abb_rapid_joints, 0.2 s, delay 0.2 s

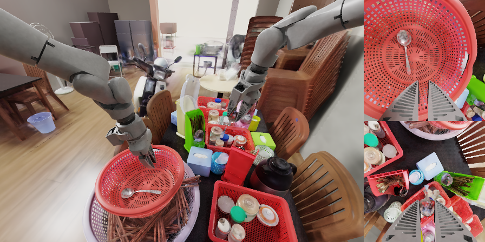R joints 84 -33 -150 -86 28 14 51, 621 -210 365, 23 7 -97, 70 68 22, 35. L joints -86 40 154 -122 113 -27 27, 438 147 250, 7 -22 -97, 100 -3 7, 21. Base. Camera 53 25 746, 81 1 -58, 1 -100 1
T_ROB_R: MoveAbsJ [83.8,-32.8,-149.8,-86.2,28.4,13.7,51.1], vmax, fine, tool0;
T_ROB_R: g_MoveTo 34.9;
T_ROB_L: MoveAbsJ [-86.3,39.8,153.9,-122.4,112.7,-27.0,26.6], vmax, fine, tool0;
T_ROB_L: g_MoveTo 21.1;
Set_base [0.0,0.0,0.0];

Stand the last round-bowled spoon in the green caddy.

T_ROB_R: MoveAbsJ [84.8,-29.8,-150.9,-87.6,24.9,12.3,51.7], vmax, fine, tool0;
T_ROB_R: g_MoveTo 0.0;
T_ROB_L: MoveAbsJ [-85.0,37.8,153.8,-121.7,111.7,-28.7,27.4], vmax, fine, tool0;
T_ROB_L: g_MoveTo 20.6;
